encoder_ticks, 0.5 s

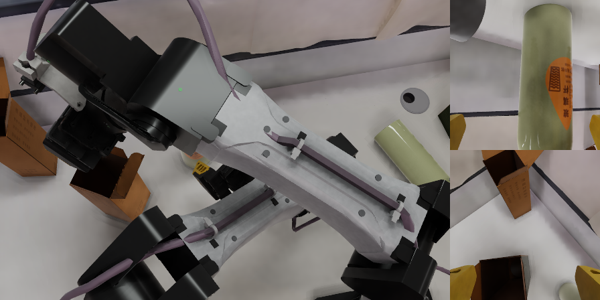R joints 50 109 122 -63 -4 0, 302 150 302, 35 54 -77, 80 -60 -6, 76. L joints -62 117 87 -65 -55 79, 297 -28 118, 70 44 -56, -56 82 -5, 93. Camera 46 18 802, 34 -6 -94, -18 -98 0
2617,3288,3433,1331,2002,2044,76,1343,3384,3037,1305,1420,2952,93

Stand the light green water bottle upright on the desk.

2542,3378,3614,1306,1936,2155,76,1440,3451,3259,1234,1840,2893,94
